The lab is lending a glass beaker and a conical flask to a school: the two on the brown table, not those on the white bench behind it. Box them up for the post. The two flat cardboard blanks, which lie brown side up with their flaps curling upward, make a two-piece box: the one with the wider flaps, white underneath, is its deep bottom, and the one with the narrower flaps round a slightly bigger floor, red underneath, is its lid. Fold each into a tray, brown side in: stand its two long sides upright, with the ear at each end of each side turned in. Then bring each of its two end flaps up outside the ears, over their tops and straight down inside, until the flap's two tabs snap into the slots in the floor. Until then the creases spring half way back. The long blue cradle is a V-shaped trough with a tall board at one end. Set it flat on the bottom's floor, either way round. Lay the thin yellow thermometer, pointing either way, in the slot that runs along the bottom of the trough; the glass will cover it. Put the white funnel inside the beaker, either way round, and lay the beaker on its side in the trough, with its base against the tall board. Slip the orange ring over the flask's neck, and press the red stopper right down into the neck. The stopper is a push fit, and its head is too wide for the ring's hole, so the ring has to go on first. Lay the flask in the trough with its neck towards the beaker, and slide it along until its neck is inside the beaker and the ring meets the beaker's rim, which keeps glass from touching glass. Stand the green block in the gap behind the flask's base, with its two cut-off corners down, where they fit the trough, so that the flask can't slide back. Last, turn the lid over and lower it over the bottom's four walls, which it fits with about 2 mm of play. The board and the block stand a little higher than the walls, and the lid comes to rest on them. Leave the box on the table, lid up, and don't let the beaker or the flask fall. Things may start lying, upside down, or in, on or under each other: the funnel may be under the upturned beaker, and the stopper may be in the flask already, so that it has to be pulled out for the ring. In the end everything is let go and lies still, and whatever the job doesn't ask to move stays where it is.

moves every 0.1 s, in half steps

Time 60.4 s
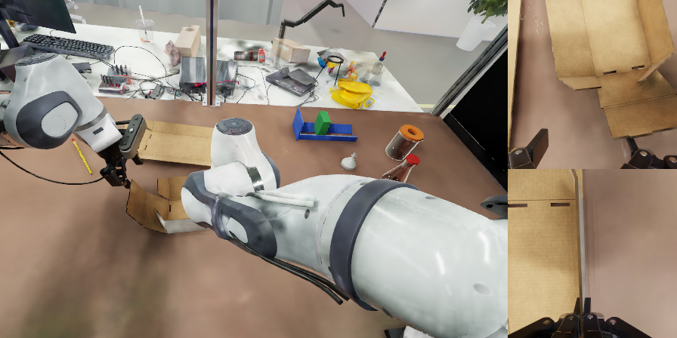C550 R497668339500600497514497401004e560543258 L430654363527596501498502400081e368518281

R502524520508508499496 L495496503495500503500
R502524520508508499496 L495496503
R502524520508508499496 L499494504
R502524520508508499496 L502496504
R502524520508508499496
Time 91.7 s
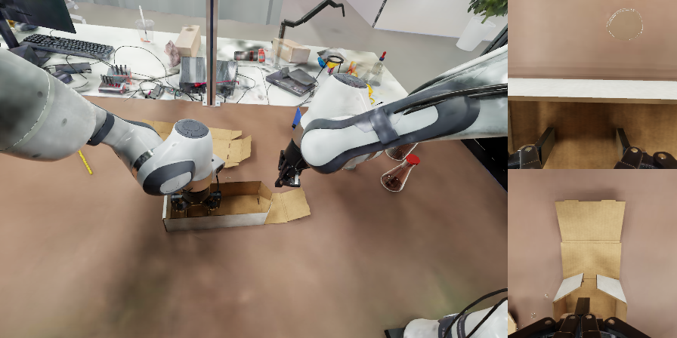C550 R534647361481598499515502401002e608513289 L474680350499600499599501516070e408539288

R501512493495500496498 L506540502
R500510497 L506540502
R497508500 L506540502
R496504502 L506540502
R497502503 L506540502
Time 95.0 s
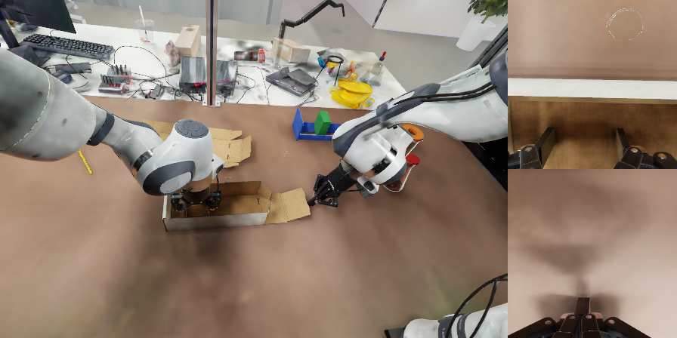C550 R568675365460591491516497401002e613521307 L474680350499600499599501516070e408539288

R486498504506502499498 L506540502
R476498498 L506540502
R470498496 L506540502
R474486497 L506540502
R478474498502504494498 L506540502
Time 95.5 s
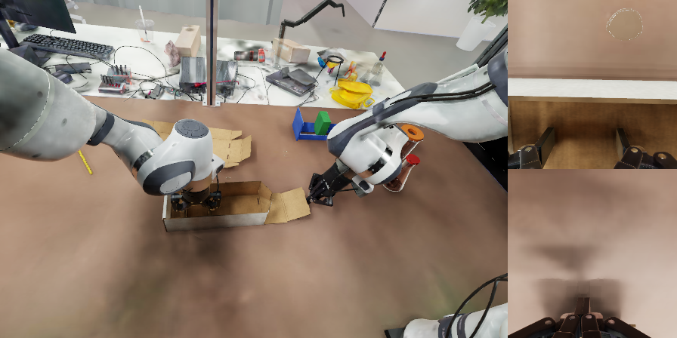C550 R563674365459591491517498402002e612520306 L474680350499600499599501516070e408539288

R483462496504504493498 L506540502
R485452496505504491498 L506540502
R488444493506504489498 L506540502
R492440491505504488498 L506540502
R493442486505504488498 L506540502
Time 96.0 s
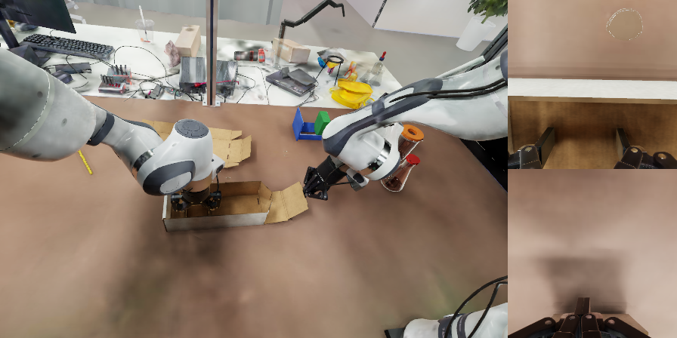C550 R557667366462592493516499401002e611518301 L474680350499600499599501516070e408539288

R497442482503502487498 L506540502
R492444478502502488498 L506540502
R488444474500502487498 L506540502
R483444473500502487498 L506540502
R480444473500502487498 L506540502
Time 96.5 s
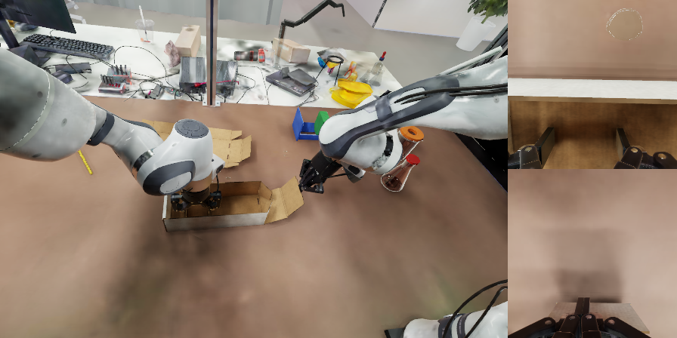C550 R552659365469595495517500401002e611515295 L474680350499600499599501516070e408539288

R479444475502502488498 L506540502
R478444477502502488498 L506540502
R488458480499504492498 L506540502
R497470485499504494498 L506540502
R505504488497502500498 L506540502
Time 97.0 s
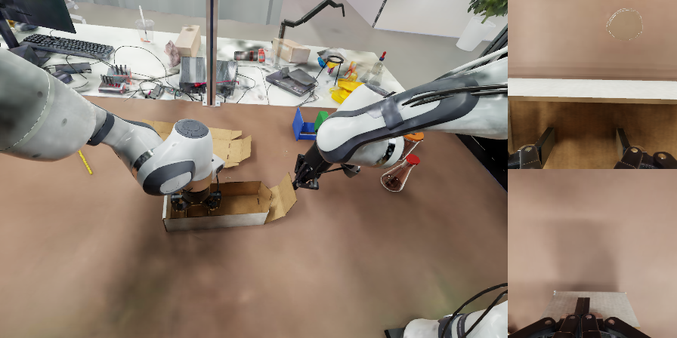C550 R547652363473596496516501401002e611513290 L474680350499600499599501516070e408539288

R508532491497502503498 L506540502
R506556489496502507498 L506540502
R504572493497500510498 L506540502
R504576495500500510498 L506540502
R501570498501500508498 L506540502
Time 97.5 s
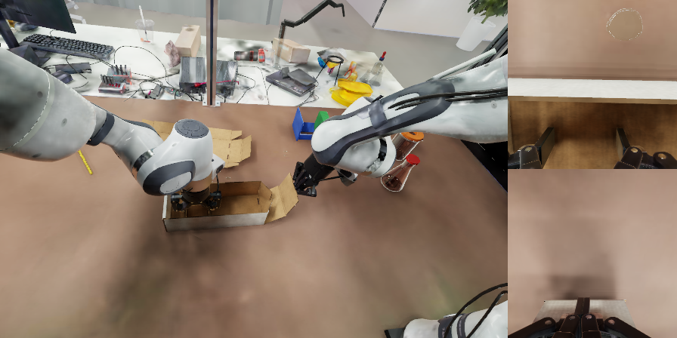C550 R547661361469595494515498401002e609515295 L474680350499600499599501516070e408539288

R499558502501500508498 L506540502
R499538504502500507498 L506540502
R498528509502500507498 L506540502
R498524509503500505498 L506540502
R499522507503500505498 L506540502
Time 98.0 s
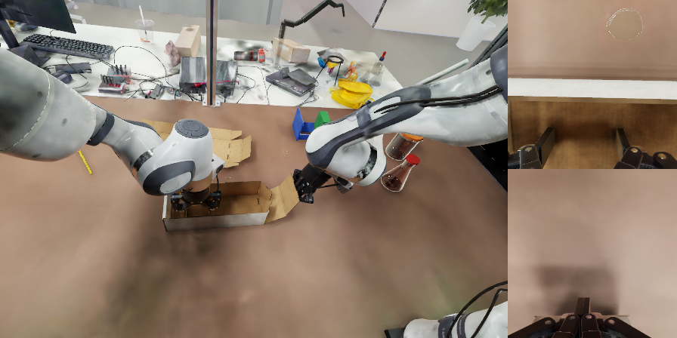C550 R546667361465594493516498401002e607518300 L474680350499600499599501516070e408539288

R501524506 L506540502
R501524506502500504498 L506540502
R501524506 L506540502
R502522507502502504498 L506540502
R502516507 L506540502
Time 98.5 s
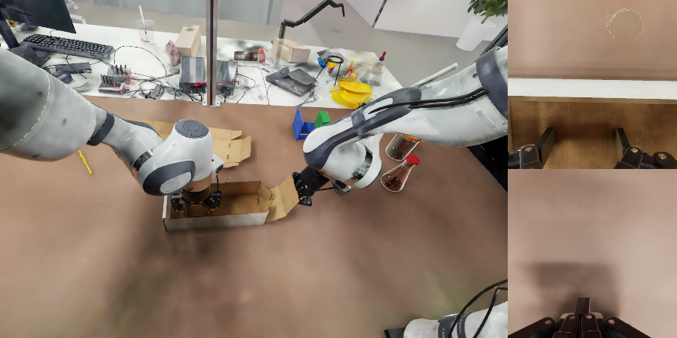C550 R546671361464593492516498401002e606520303 L474680350499600499599501516070e408539288

R502512507 L506540502
R502506507 L506540502
R503504505 L506540502
R503504505 L506540502
R505504504 L506540502
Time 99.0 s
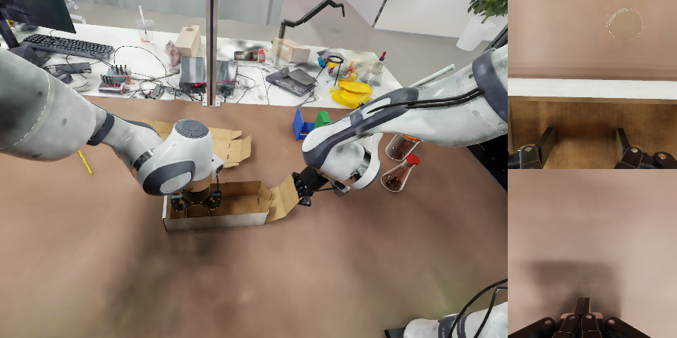C550 R546671362463593493515498401002e606521304 L474680350499600499599501516070e408539288

R506504502 L506540502
R506504502 L506540502
R506502499 L506540502
L506540502
L506540502
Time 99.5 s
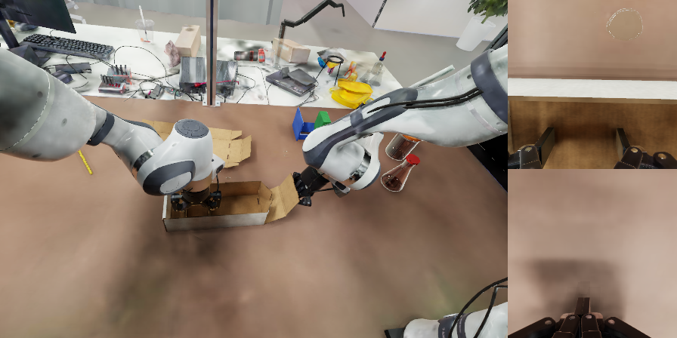C550 R546672362463593494515499401002e606521305 L474680350499600499599501516070e408539288

L506540502
L506540502
L506540502
L506540502
L506540502
L506540502
L506540502
L506540502
L506540502
L506540502
L506540502
L506540502
L506540502
L506540502
L506540502
L506540502
L506540502
L506540502
L506540502
L506540502
L506540502
L506540502
L506540502
R484498497 L506540502
R468494494 L506540502
R457486493 L506540502
R448478494 L506540502
